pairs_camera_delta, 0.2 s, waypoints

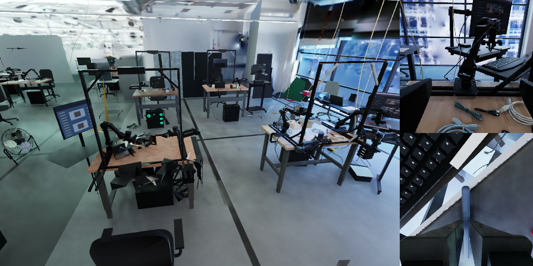R 2643 -118 2844, 29 84 46, -14 -43 89, 7. L 1645 -295 2819, 99 -7 14, 16 43 -89, 80. Camera 1279, 0 -90 -43

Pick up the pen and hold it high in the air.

R: position x=-9 y=-15 z=-8 rotation rx=+0.0 ry=+0.0 rz=+0.1 grip=-7 | L: position x=+0 y=+0 z=+0 rotation rx=+0.0 ry=+0.0 rz=+0.0
